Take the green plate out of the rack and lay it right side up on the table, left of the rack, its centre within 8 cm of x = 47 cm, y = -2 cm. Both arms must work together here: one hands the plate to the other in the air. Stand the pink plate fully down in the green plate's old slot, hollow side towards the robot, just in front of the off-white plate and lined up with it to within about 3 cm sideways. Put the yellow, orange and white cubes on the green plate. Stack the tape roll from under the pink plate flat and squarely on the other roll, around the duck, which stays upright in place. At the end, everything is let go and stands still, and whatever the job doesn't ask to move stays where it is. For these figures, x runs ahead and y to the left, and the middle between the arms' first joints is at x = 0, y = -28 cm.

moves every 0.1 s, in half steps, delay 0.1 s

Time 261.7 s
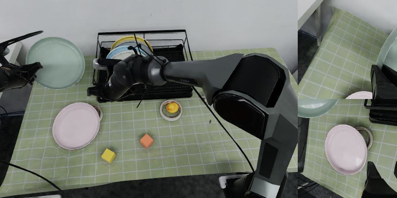C558 R464639330460591514590536524029 L402631349493580559584472547004

R477564464487514468500 L444606481444494459496
R486552476494512475500 L448606482446496455496
R496534487497508483500 L458594481456498455496
R503524494498504490500 L468582483462500458496
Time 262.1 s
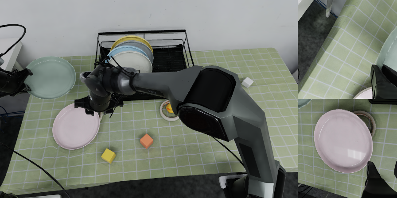C558 R460646325473596512596525517029 L390649346509594533574471561004

R507518497499502494500 L484558485475502466496
R506516499 L494540489482504473496
R506516499 L507518493491506480497
R506516499 L513506494494506487496
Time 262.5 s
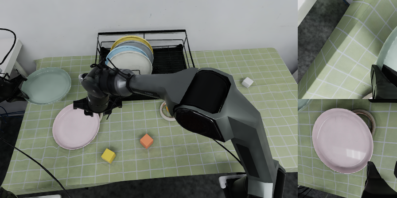C558 R460646325474596512596524516029 L385657345520595524569469565004

R507514497 L517500495496506489496
R505510497 L519498495497504491496
R505506497 L517498495497504491497
R502504498 L517498495497504491497
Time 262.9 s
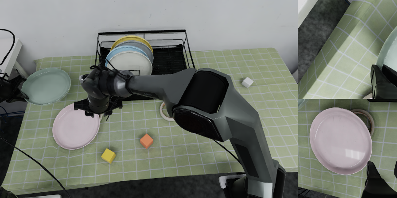C558 R460647325475596512596523516029 L385658345521595523569468565004

R502504498 L515498496497504493496
R502502498 L509498497
L504500501
hold
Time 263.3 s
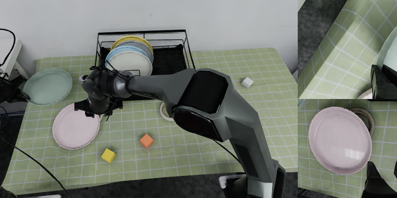C558 R460648325476596512596522516029 L387657345524595522569467564004

hold
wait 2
R495520503500500498500
R491542505501502496500
R483568507503502494500
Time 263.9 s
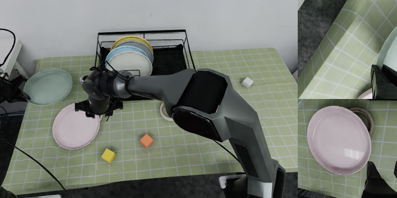C558 R461651324478597511597520516029 L387657345524594522569467564004

R474578512
R471568516
R471554516503500505500
R475536516503500507500
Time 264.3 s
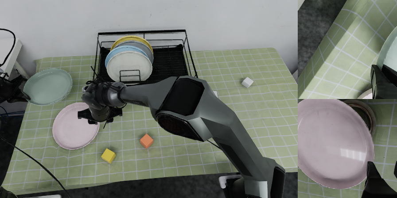C558 R459664325482598511598516515029 L387657345524594522569467564004

R477526515503500507500
R482512513503500507500
R484502512503500505500
R486494512503500505500
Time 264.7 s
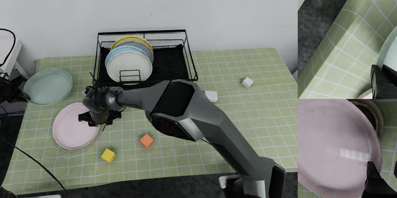C558 R458668325482598511597516516029 L387657345524594522569467564004

R488492510503500505500
R491494509
R491494507
R491494507
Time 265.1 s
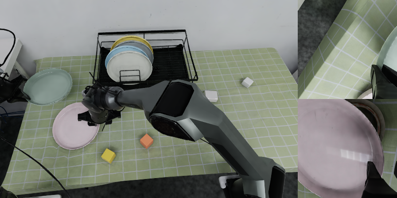C558 R457668326481597512597517516029 L387657345524594522569467564004

R493496505
R497498504
hold
hold
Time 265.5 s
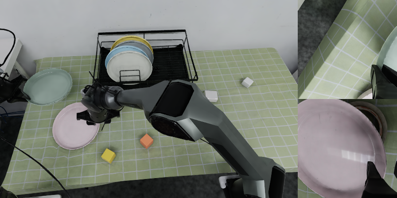C558 R456667327480597513597518516029 L387657345524594522569467564004

hold
hold
R500502500500500500471
R500502500500500500471
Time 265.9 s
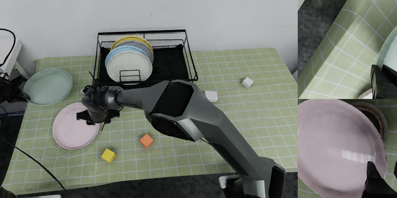C558 R456667327480597513597518516015 L387657345524594522569467564004

R500500498500500500485
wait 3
R504478499
R507454497
R517426507501492506497
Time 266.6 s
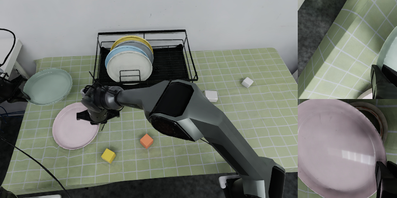C558 R457667326480597513597517516004 L387657345524594522569467564004

R524400516504482513497
R535388536514470526497
R540386553521462536497
R543390561532460539497 L508510489
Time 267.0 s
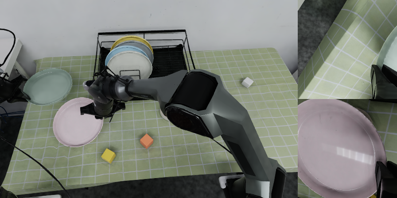C558 R464653330471595513592524530004 L387657345524594522569467564004

R541390563543462539497 L515520480
R539392561551466534497 L523530471
R539394561558470529497 L523534469
R539396561563476522497 L523532471
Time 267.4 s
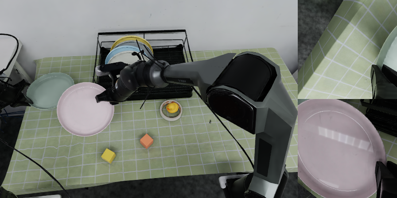C558 R472640338452584524579529554004 L391662340526594520569467565004

R541396561566480516497 L523530471
R541398561567486510497 L520526475
R543398561568488504497 L518522476
R543400559569494499497 L510512485
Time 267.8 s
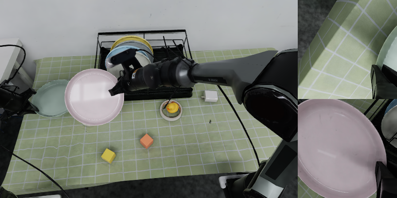C558 R479628346444570544570512570004 L394667336526594520569467565004

R544402557570496495497 L505504493
R546404558571500487497
R548404558567506484497 L500496498
R552404557566510480497 L501496496
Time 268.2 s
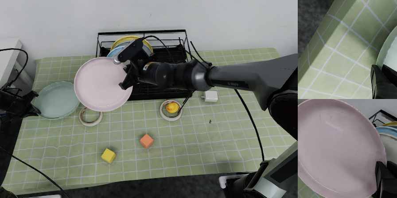C558 R486617354446555564566481573004 L395668335526594521569467565004

R552404555564512478497 L501496496
R553406553561514473497
R553408551557516470497
R550418546556520468497
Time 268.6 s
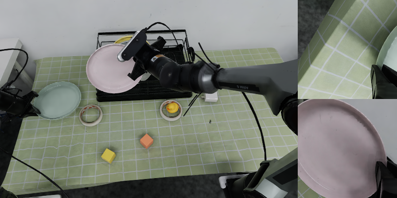C558 R493606363456540581562448559004 L395667335525594522569467564004

R548428542553524470497
R536464530549520481497
R522504517542512490497
R507526505531506499497
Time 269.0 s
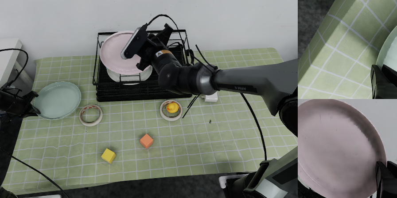C558 R501601368470522593558427536004 L395667335525594522569467564004

R496522499524500504497
R494500499517500507497
R496484499513500508497
R496478499509500507497
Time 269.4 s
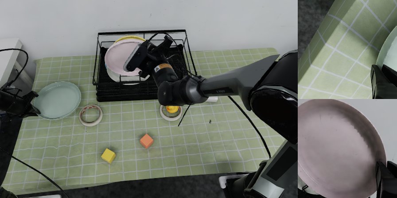C558 R501606368470516594557423531004 L395667335525594522569467564004

R498480500507500505497
R498482500505500505497
R498484502505502505497
R498484502503502505497
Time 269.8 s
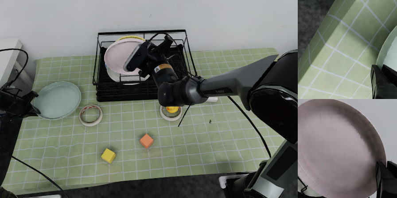C558 R501605368470514594557424530004 L395667335525594522569467564004

R498488502
R500490502
R502492502
R502494502
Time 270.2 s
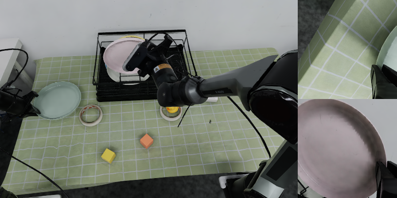C558 R500605368470513594558424529004 L395667335525594522569467564004

R500494502
R500494500
hold
hold
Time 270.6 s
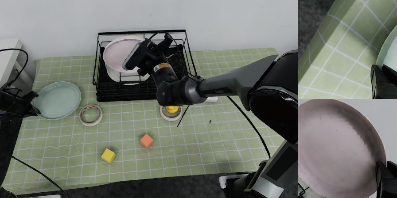C558 R500604368470513595559424529004 L395667335525594522569467564004

hold
R500506500 L500514502
R500516498502498502497 L500526502
R502524498 L498530500
R500534498 L500532498
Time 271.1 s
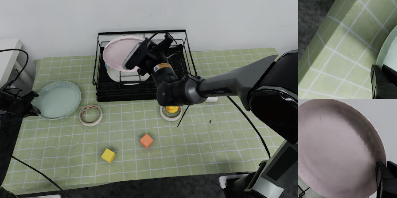C558 R500604368470510595561425527004 L395669335525594523569466564004

R500544498 L501528496
R500546500 L501526496
R500546500 L503520496
R502544500 L503516496
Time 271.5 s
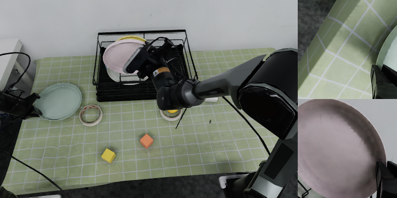C558 R500608368470510595561425527004 L395672336525594523569466564004

R502548502494500497497 L503512496
R501552506492500497497 L503512494
R500560512486498496497 L501510494
R499566518484498496497 L501510494
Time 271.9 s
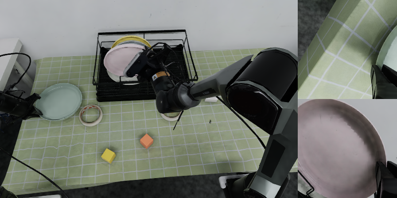C558 R500614369470512595560426529004 L395672336525594523569466564004

R499568522482498497497 L501508496
R499570522480498497497 L501506496
R499570522480498497497 L500504498
R499570522479498495497 L500504498
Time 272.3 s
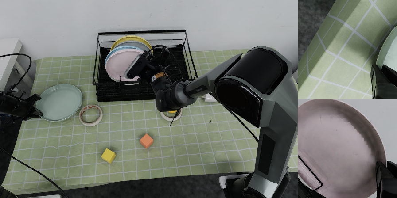C558 R499622372470520593560428535004 L395673335525594522569467564004

R499562518483500495497
R500554512486500496497
R502546510488500498497
R503544509490500498497
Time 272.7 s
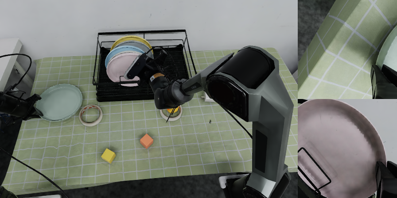C558 R499629374470526592559430539004 L395673335525594522569467564004

R503534507492498499497
R503526505494498497497
R506520503
R506518503
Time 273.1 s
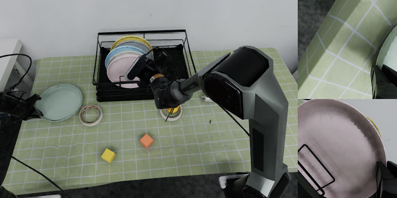C558 R499631375469527591559430541004 L395673335525594522569467564004

R506518501
R506518501
R504516501
R502512500
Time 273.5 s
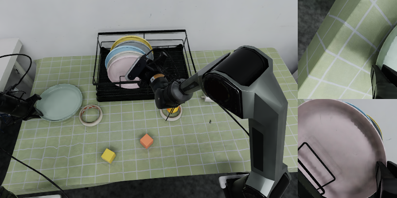C558 R499632375470529591559430542004 L395673335525594522569467564004

R500506500
hold
hold
hold
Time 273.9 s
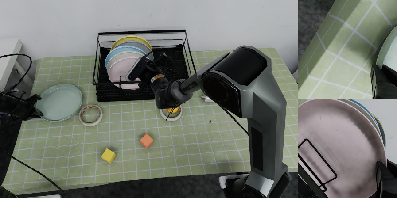C558 R499633375470530591558430542004 L395673335525594522569467564004

R500500500500500500519 L500500500500500498515
R500500500500500500519 L500500500500500498515
R500500500500500500513 L500498500500500500511
L497494504
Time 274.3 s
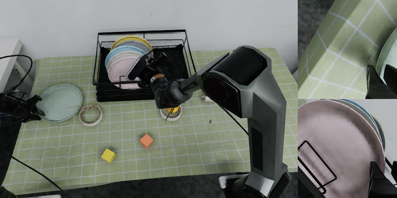C558 R499633375469529591559431542022 L395674335526594521569467564017

L497494506
L497494504
R507498481 L494476499
R514492462 L489458494
R512490445493498505500 L493436483503504505500
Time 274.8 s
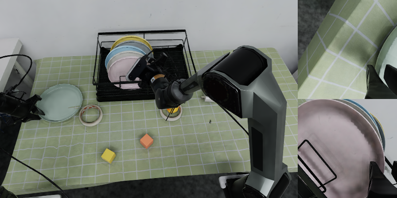C558 R501633374470530591558430542022 L394671335524594523569467564017

R505488440488496512500 L501426468505510507500
R486496443476492525500 L526414449511522518500
R472506445463488533500 L542406436518532527500
R460514443452484537500 L549406433527540537507
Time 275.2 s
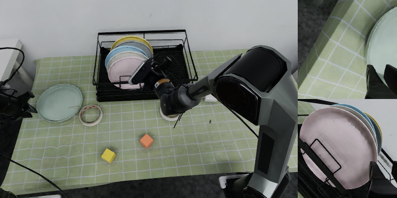C558 R500631366464534587565442549022 L397657328520595526577469556017

R455518440446484538500 L546408440532542541507
R453522438442486536500 L541412446536540544506
R453522436441488531500 L540414452538538542500
R451522438437492525500 L537422457538534542500
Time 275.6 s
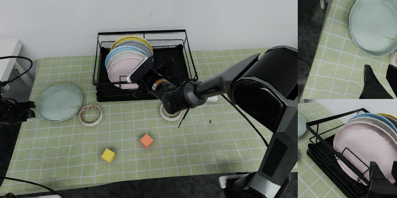C558 R492633356449549571569474567022 L405642319506591541593480530026

R449518439436496522500 L532428460538532540500
R442522441435502514500 L525444469532524531500
R440526440434504506500 L518456476526518526500
R436534444440510497500 L512470486520512517500
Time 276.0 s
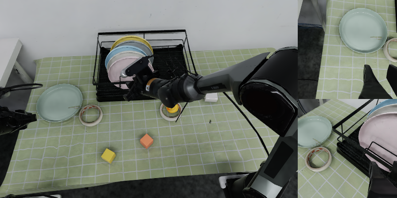C558 R483636348443564552571506570022 L410632313498582557599494512026

R435544448443516487500 L508476489516508515500
R436558456451524478500 L503486494509506509500
R439564462458532471500 L500492498505502505500
R443566477475542468505 L498496500
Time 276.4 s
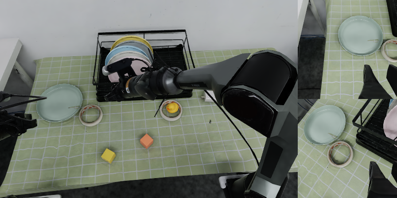C558 R471642342453580538579520558022 L411629311496578562600498509026

R444568485485548467505
R445568489498554471505
R448566494510556475500
R462554494515550482500
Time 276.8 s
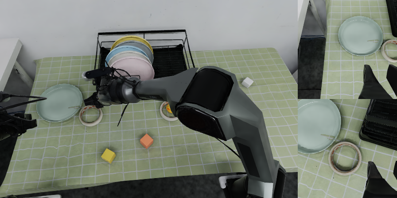C558 R460652341476586545594509533028 L411629311496578563600499509026

R474540496516542486500
R488526500516530490500
R494518501513522492500
R502512498507514493500
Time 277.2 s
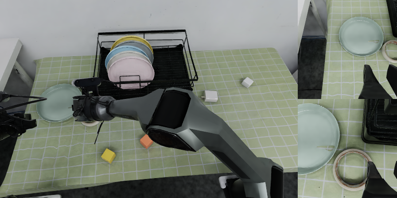C558 R454657341487582555599504516029 L411629311495578563600499509026

R507508497503508492500
R509506495501504494500
R509506495501502494500
R509506495501500494500
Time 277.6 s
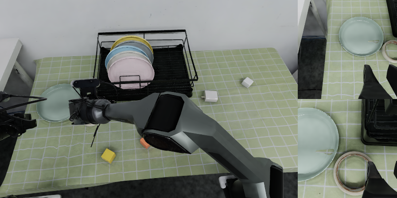C558 R454657341489582557599504513029 L411629311495578563600499509026

R509506493501500494500
R509506495501500494500
R509506495
R507506497
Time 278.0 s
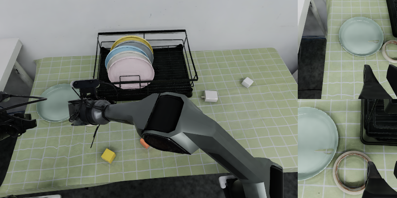C558 R455657341491582557599502513029 L411629311495578563600499509026

R504504499
hold
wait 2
R500528500
R500554498
